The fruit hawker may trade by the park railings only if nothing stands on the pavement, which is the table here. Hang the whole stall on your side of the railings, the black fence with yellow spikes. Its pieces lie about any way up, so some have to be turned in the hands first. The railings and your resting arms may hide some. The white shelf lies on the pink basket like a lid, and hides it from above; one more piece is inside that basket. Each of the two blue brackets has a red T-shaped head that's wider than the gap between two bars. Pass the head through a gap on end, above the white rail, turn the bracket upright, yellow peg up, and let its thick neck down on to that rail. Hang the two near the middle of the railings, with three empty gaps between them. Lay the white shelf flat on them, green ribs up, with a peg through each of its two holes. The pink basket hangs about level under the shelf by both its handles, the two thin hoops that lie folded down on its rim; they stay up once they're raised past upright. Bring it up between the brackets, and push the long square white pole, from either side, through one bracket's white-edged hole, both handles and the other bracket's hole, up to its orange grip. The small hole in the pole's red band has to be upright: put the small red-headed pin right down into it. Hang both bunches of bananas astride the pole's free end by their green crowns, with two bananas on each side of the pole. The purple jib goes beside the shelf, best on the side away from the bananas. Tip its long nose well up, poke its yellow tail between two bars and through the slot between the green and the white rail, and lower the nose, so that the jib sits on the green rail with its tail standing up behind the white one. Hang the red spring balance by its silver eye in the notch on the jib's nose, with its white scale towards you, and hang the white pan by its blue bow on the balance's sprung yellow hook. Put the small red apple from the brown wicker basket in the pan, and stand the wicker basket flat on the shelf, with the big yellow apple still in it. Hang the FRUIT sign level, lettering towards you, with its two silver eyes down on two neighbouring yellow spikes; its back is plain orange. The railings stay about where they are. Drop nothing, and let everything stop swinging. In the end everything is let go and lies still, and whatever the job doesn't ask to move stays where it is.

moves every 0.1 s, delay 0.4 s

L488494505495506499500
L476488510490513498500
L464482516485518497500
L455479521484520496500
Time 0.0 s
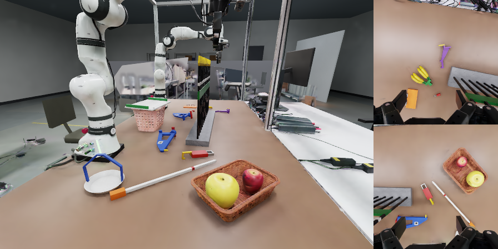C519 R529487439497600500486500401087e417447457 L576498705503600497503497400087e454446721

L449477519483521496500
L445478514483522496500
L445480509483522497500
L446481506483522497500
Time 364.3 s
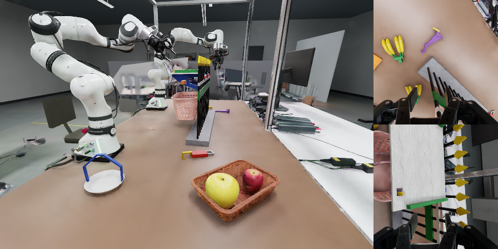C519 R477489553578563498562423487052e333470481 L572512692495596474557482420054e455447714

L514540496501512497500
L513542496500513497500
L513547496501515497500e515509497
L510539497500512498500e512506500
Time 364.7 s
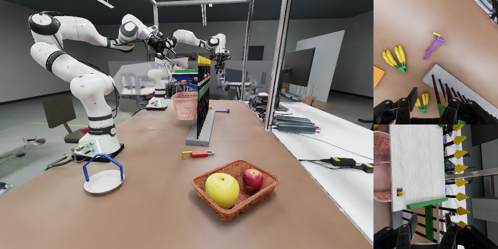C519 R477489553578563498562423487052e333470481 L577524693493598482546487412054e460450709

L509541498500512498500
L508542499501514498500
L508547499502515498500
L506539499501512498500
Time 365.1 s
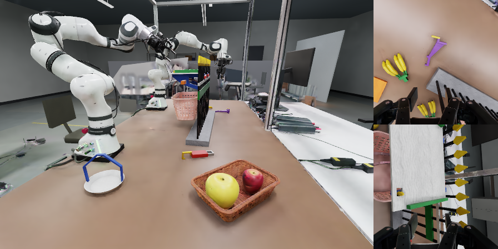C519 R477489553578563498562423487052e333470481 L580536692492599486535490407054e465453706

L506542498501513498500
L506544498501514499500
L505548499502515499500
L504539500501512499500
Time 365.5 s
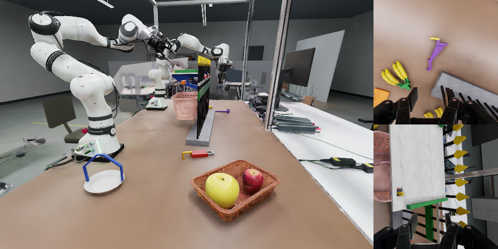C519 R477489553578563498562423487052e333470481 L582545691490599490525493403054e469456704

L504542499501512499500
L503543499501514500500
L503548499501515500500
L502540499500512500500
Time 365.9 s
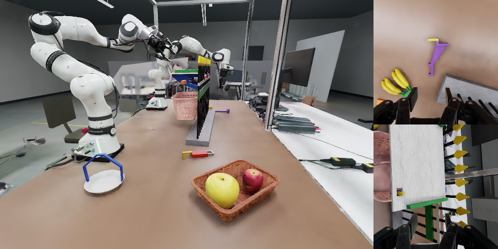C519 R477489553578563498562423487052e333470481 L583559690489599496511497401054e473460700

L502542499501512500500
L502543499501514501500
L503545499501515501500
L503539499500512501500
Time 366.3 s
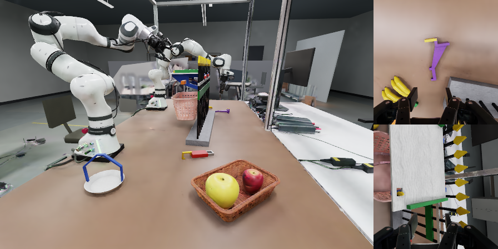C519 R477489553578563498562423487052e333470481 L584571690487599500499500400054e477465697

L504535499499511501500
L505530500499510500500e513512504
L506526500499509500500
L505523500499508500500
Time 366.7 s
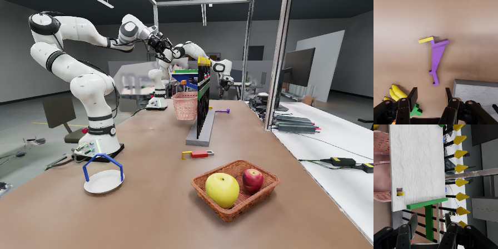C519 R477489553578563497562423487052e333470481 L583581689485599505489503401054e480469695

L505519499498507500500
L505517499498506500500
L505515499498505500500
L504514499498505500500
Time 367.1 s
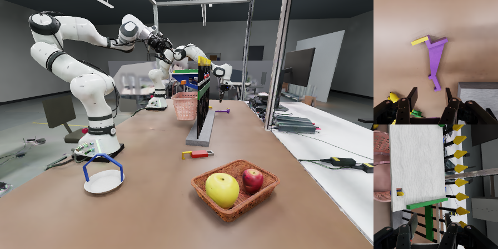C519 R477489553578563497562423487052e333470481 L583590689484598508479505402054e484473693

L504514499498505499500
L504514499498505499500
L504512499498504499500
L503509500497503500500
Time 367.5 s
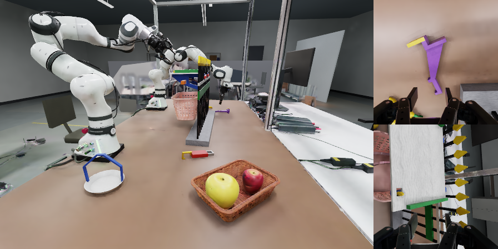C519 R477489553578563497562423487052e333470481 L583593689483598510476505403054e485475693

L503506500497502499500
L503504500497502499500
L503504500497502499500
L503504500497502499500
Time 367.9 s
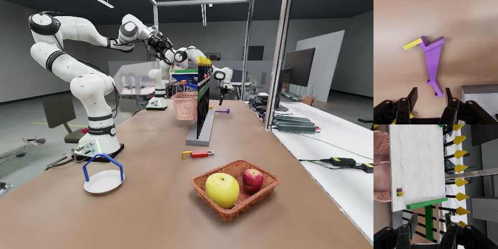C519 R477489553578563497562423487052e333470481 L583596688483598511473506404054e486476692

L502503500
L501502500
hold
L498500499
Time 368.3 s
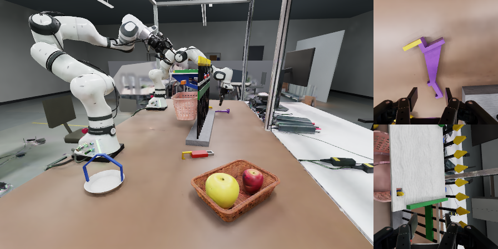C519 R477489553578563497562423487052e333470481 L584597688484598510471505404054e486477692

L498500499
L498500499
L498499500
L498499500
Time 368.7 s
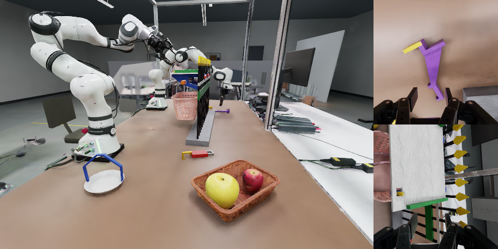C519 R477489553578563497562423487052e333470481 L585598689484598509471504405054e487477693

L498499500
L498499500
L498499500
L502508499
L507517498
L510525498500500501500
L513531497
L513531497
L513529497
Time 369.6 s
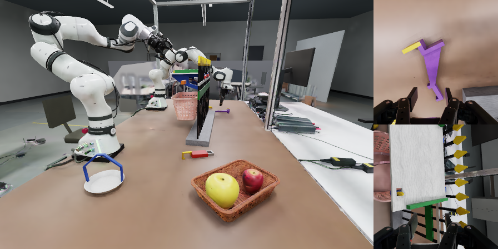C519 R477489553578563497562423487052e333470481 L585598688484598509470504405054e487477693

L510526497
L508524497
L507522497
L506521497
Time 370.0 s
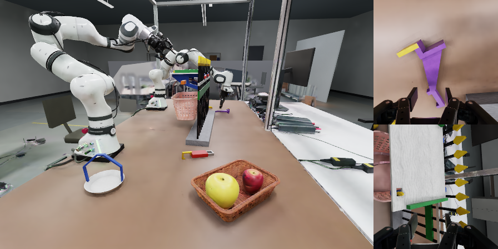C519 R477489553578563497562423487052e333470481 L585606689483598510470505405054e490481693

L507516497
L507511496
L507507496
L508505496
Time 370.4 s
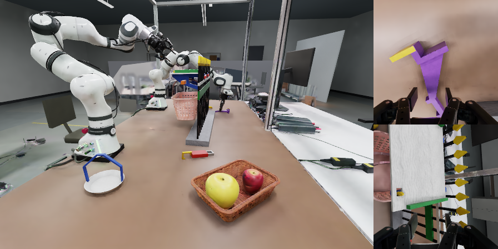C519 R477489553578563497562423487052e333470481 L585611689483598511470505405054e491484692

L508504496
L507504497
L504504498499500501460
L502503498499500501460
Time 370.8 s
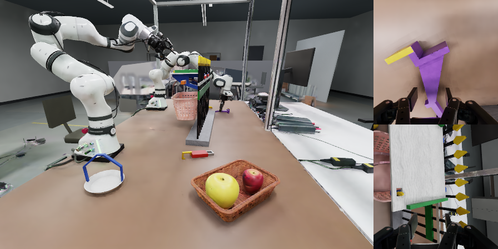C519 R477489553578563497562423487052e333470481 L585613689483598510470505405054e492486692

L499501499500500501460
L498499500500500501460
L497497500500500501469
L497497500500500501474
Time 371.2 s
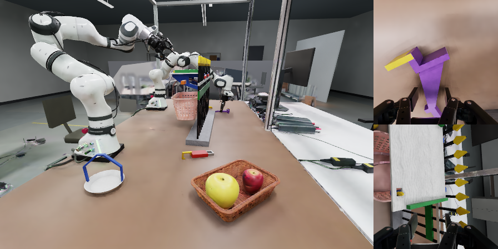C519 R477489553578563497562423487052e333470481 L587614689484598509470504405046e493487692

L497497500500500501474
L498498500500500500474
L499498500
L499498501
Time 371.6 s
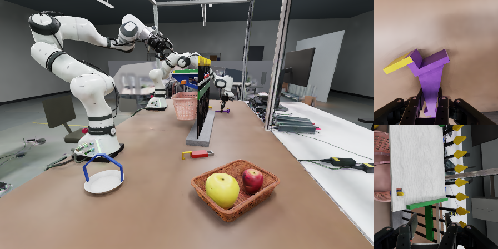C519 R477489553578563497562423487052e333470481 L587615688483598509470503405026e493488692

L499498501
L499498501
L499492500
L499486500
L500473500
L499462501
L498452502
L498447502
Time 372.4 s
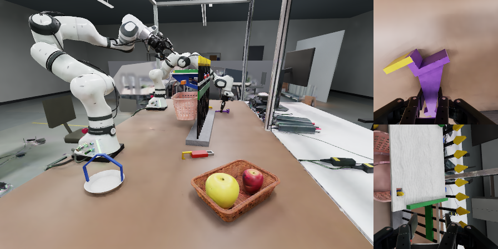C519 R477489553578563497562423487052e333470481 L587614688483598508470503405026e493487692

L497460503
L496476504503501501490
L495491505504501501490
L495500506504501501490
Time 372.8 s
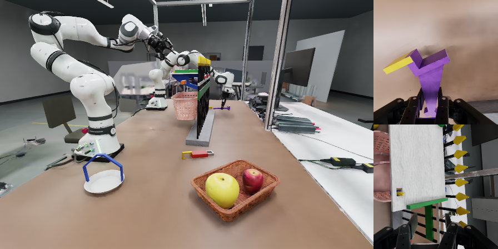C519 R477489553578563497562423487052e333470481 L588605687483598506471501404026e491484693

L496502506504501500490
L497502507504501500490
L498502506504500500490
L498502504
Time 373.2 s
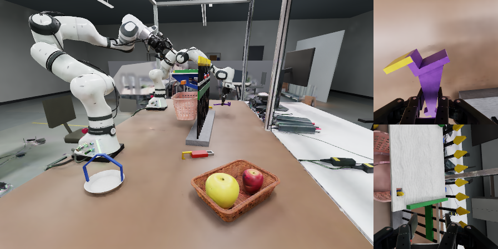C519 R477489553578563497562423487052e333470481 L588596686483598505471500404026e489479694

L499501502
hold
hold
hold
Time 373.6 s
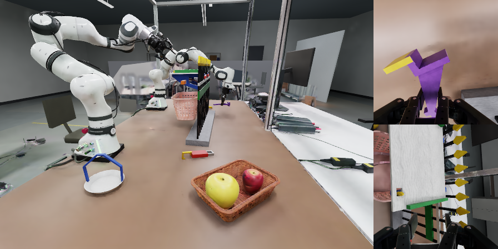C519 R477489553578563497562423487052e333470481 L587596688483598508469502405026e489479694

hold
hold
hold
R491497510498499496500 L492490504497497500490
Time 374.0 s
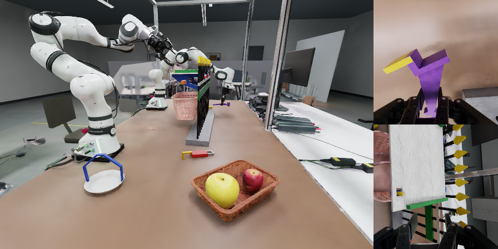C519 R477489553578563497562423487052e333470481 L587596688483598509471504405026e489479694

R483494520497498493500 L483479509495495500490
R476491529496497490500 L473469513492492501490
R479491523497498491500 L474469509492493500490
R479490523497499490500 L470464506490492501490
R479489523497499490500 L466463503489492501490
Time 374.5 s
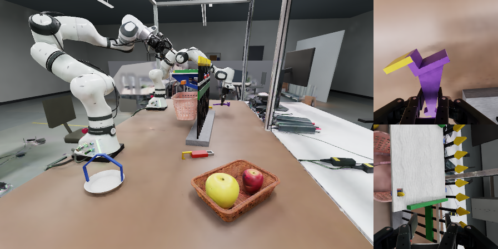C519 R476489555578562498562422488052e332470481 L587596689482598509472504404026e488478694

R476488527497498489500 L462461503488491501490
R482489521498499491500 L468468501490493501490
R481488522498499491486 L466466500490493502490
R480487523498499490486 L464463499490493502490
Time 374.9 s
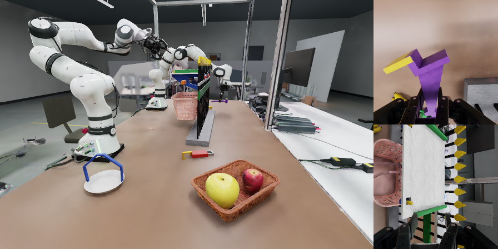C519 R468488564584555498555416494052e328476482 L581587695481598504478500402026e483470698

R477486528497498489489 L462460499489492503490
R481488522498499491500 L469466498490494502490
R481488523498499491500 L468464497490494502490
R480488524498499491500 L466463496491494502490
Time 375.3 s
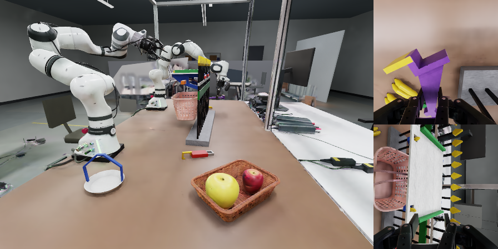C519 R461486572588547500547412499038e325481484 L573579698480598497485494401026e476461703

R477487529497498490500 L463460495491493502490
R481489522498499492500 L470466495492494501490
R481489524498499492500 L468464495492495501490
R480488526498499491500 L466462495493495502490
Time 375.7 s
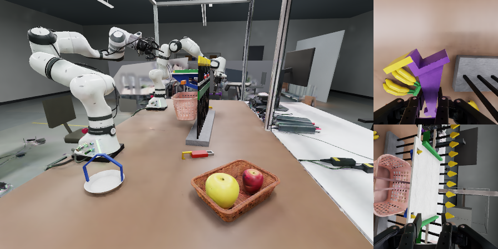C519 R456484579591540501540409503037e323485485 L566571699478597492490489401026e469456707

R477488530498498490500 L463458495493495502490
R482489524499499492500 L470465496494496502490
R482490525498499491500 L469464496495497501490
R482490528498498491500 L467463496495497502490
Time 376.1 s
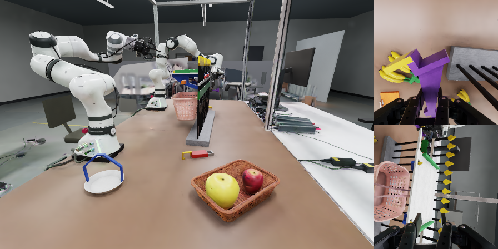C519 R449482588595532504532406509037e322489488 L557562699477596484496483402026e460450713

R480490534497497490500 L464460495496496502490
R484490527499498492500 L471466496496497501490
R486491530499497491500 L470464495496497501490
R487492533498497491500 L468463493496497501490
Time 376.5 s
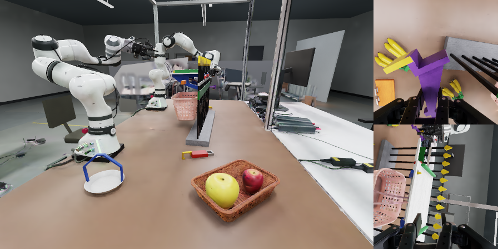C519 R444482596596526506525404513037e321493490 L550554699475595480500479402026e453446717

R486493540497495490500 L464460491496497502490
R489492533499496491500 L471467492497498501490
R492491522501497493500 L470466490497498500490
R495489511502498496500 L468465488498498500490
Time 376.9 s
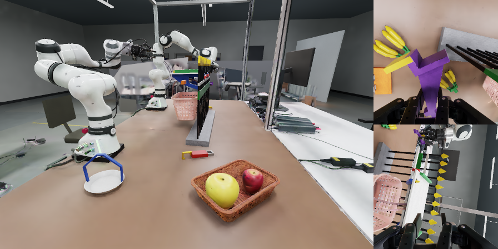C519 R440482605598519508517403518037e321497494 L542545698473593476504477403026e445444723

R496488506503498497500 L464462486498497501490
R496488505503498498500 L471468488e468499512
R496489504503498499500 L471468487498498500490e468500511
R496490503502498499500 L469468486498498500490
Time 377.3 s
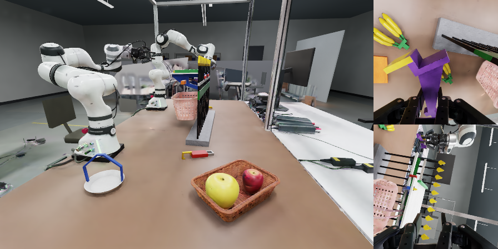C519 R437483613599513510510403523037e322500499 L534536696472592474507475404026e437442727

R498493501 L466465483498497501490
R499496500 L473471486498498501490
L472470483498498500490
L471470480498497500490
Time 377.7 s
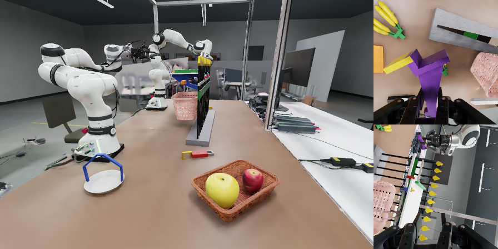C519 R437482614599511511508403522037e322501499 L525528692470592473510475404026e429442731

R499502499 L467468476498497501490
R499503499 L473473479497498501490
R499503499 L473473476497498501490
R500503499 L472473471496497501490
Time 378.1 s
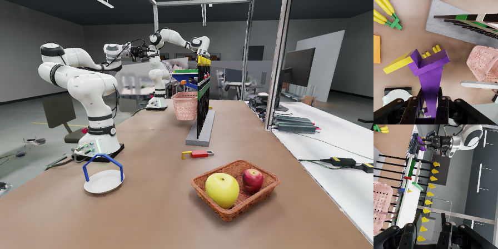C519 R436480614599509512507402521037e322500499 L517520688469591473512476404026e421442734

R500503499 L468471465497497501490
R501503499 L473475470497498501490
R501503499 L473475468497498501490
R501503499 L472476466496498501490
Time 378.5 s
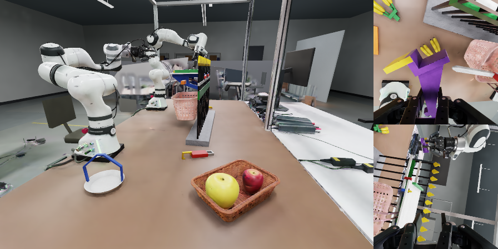C519 R436480614599510512507402521037e322500499 L510515683468591474514477404026e417443736

R500502499 L470475462497498501490
L475478468497498501490
L474479466497498501490
L474479463497498501490
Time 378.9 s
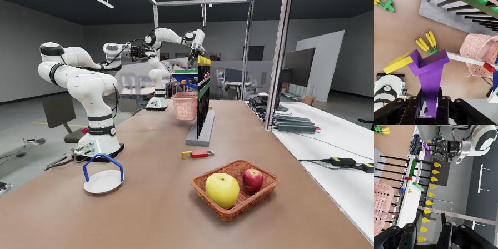C519 R436480614599510512508402521037e322500499 L503509676468591474516478404026e413444737

L472478459497498501490
L477480465497499501490
L478480463497499501490
L479479460497498501490
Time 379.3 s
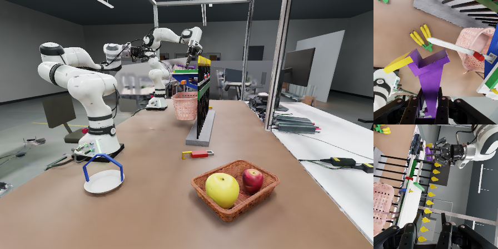C519 R436480614599511512508403521037e322500499 L496505667468591474518479404026e410444737

L478477455497498501490
L483479461497499500490
L484479459497499499490e500498489
L485479455497498500490e502497486
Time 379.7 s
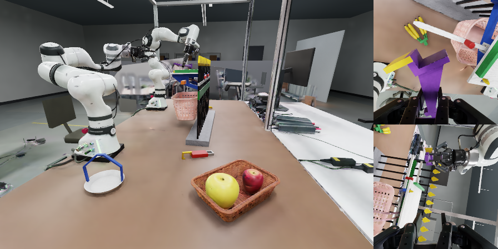C519 R436480614599511512508403521037e322500499 L488502657467591475519480404026e409445737

L484478450497498500490
L490481458497498500490
L490481456497498500490
L489480454497498500490
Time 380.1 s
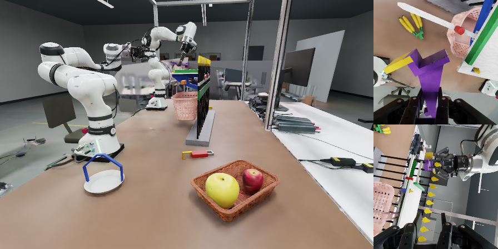C519 R436480614599511512508403521037e322500499 L481499648467591476520482404026e408445736

L487478450497498501490
L489479455497499501490
L490479459497500501490
L491479464496500501490
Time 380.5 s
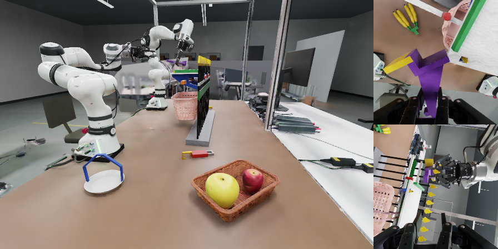C519 R436480614599511512508403521037e322500499 L476497639468592477521483404026e408444734

L492479466496499501490
L492479469496499501490
L494481472496500501490
L495482474496500501490
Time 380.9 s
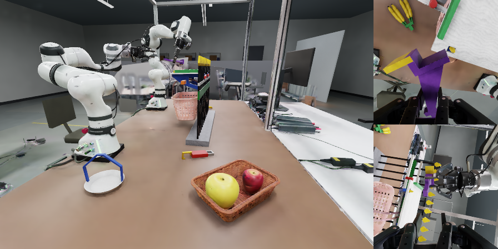C519 R436480614599511512508403521037e322500499 L471494630469592478522484404026e410444731

L496483476496500502490
L496484476496500502490
L495484477496500502490
L494484477496500502490
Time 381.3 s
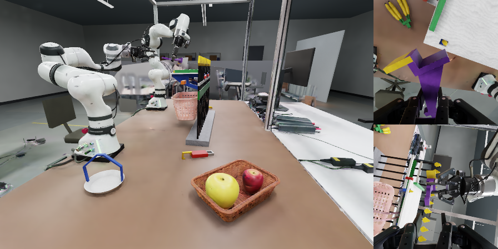C519 R436480614599511512508403521037e322500499 L469491626469592478523484404026e411443730

L496486479496500502490
L497487482496500502490
L499488484496501502490
L499488485496501502490
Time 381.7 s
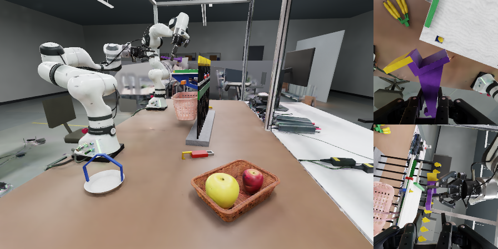C519 R436480614599511512508403521037e322500499 L468490624469592477523484404026e412443729

L499488485496501501490
L499488485496501501490
L500490487496501501490
L501494491
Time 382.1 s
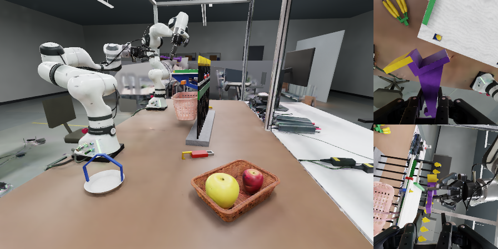C519 R436480614599511512508403521037e322500499 L467490622469592478523484404026e412443729

L502497495
L502500498
hold
hold
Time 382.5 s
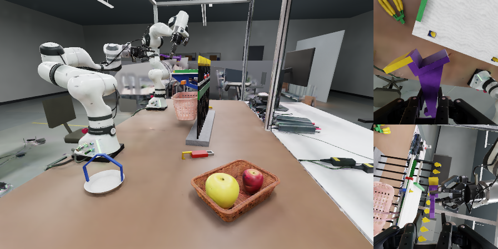C519 R436480614599511512508403521037e322500499 L466487619468591475523482404026e413443728

hold
hold
L500501502
L500501502
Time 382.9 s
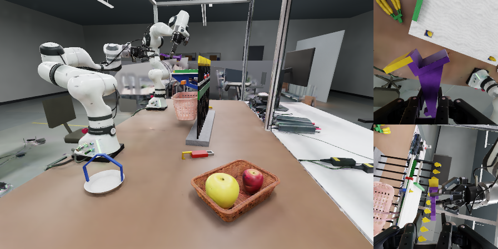C519 R436480614599511512508403521037e322500499 L467486618467591474523481405026e414442727

L500501502
L499501502
L499501502
L499500502
R514501502 L499500502
R527503503500501501500 L499500502
R539504504 L498501502
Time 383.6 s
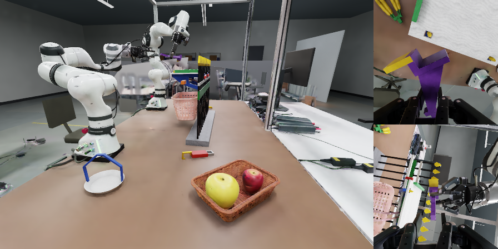C519 R436480614599511512508403521037e323500499 L467486618468591474523481404026e414442727

R543506505 L498501501
R532508506 L499501501
R525510506
R519511507500499503500
R512510506500499504500
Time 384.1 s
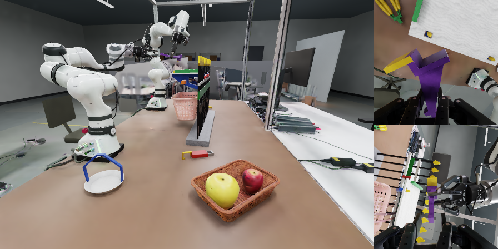C519 R445479614599509510507402521037e325500503 L467486618468591474523481405026e414443727

R513510506500499504500
R512509507501498504500
R512509508501498504500
R511509507501498504500
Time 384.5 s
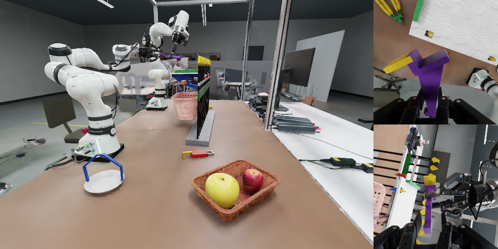C519 R453480614599508509506402521037e327500507 L467486619468591474523481404026e413443728

R508509507501498504500
R507508507501498504500
R507508507501498504500
R508509507501499504500
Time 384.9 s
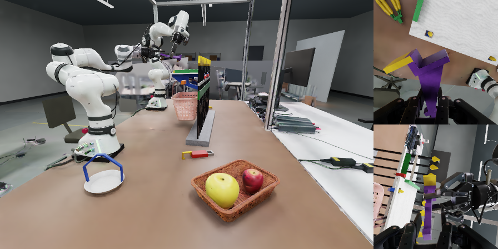C519 R457481615599508509506402521037e329499509 L467487619468591474523481404026e413443728

R507509506501499504500
R505508507501499504500
R502507507501498504500
R500507508501498504500
